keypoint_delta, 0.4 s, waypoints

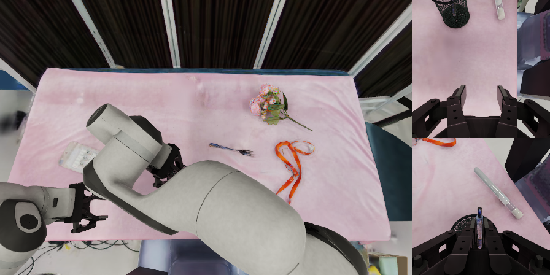R -86 727 135, 49 82 -28, -44 -4 -90, 10. L -321 728 48, 41 91 3, 8 0 -100, 46. Camera 867, 0 93 36, 100 1 0

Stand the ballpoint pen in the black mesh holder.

R495514504501498498510501515 L500500500500500505500500496
